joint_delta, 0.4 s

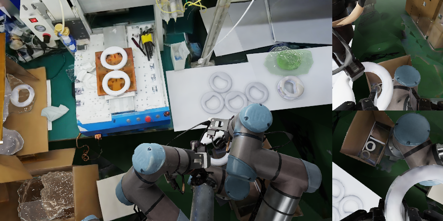R joints 43 -134 108 -64 -90 -60, 204 -328 373, 0 0 -100, -24 97 0, 28. L joints 16 -98 99 -121 -119 -141, 154 -207 432, -33 -56 -76, -86 50 0, 55. Camera 197 -60 1220, 24 -14 -96, -49 -87 0

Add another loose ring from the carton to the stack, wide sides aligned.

R494499500502500494472 L502497494510499501501
